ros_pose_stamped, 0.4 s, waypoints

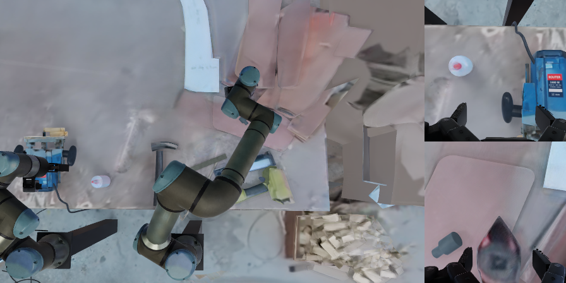R 703 -558 70, 0 0 -100, 99 14 0, 77. L 365 196 247, 0 0 -100, -1 100 0, 87. Camera 315 -424 1397, 14 0 -99, 1 -100 0
right_pose: {position: {x: 0.7033, y: -0.5583, z: 0.0699}, orientation: {x: 0.655, y: 0.756, z: 0.001, w: 0.001}}
right_gripper: {position: 0.0773}
left_pose: {position: {x: 0.3650, y: 0.1964, z: 0.2473}, orientation: {x: -0.003, y: 1.000, z: 0.001, w: 0.001}}
left_gripper: {position: 0.0871}

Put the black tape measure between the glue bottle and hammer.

right_pose: {position: {x: 0.7012, y: -0.5590, z: 0.0514}, orientation: {x: 0.660, y: 0.752, z: 0.001, w: 0.000}}
right_gripper: {position: 0.0776}
left_pose: {position: {x: 0.3650, y: 0.1964, z: 0.2472}, orientation: {x: -0.003, y: 1.000, z: 0.001, w: 0.001}}
left_gripper: {position: 0.0872}
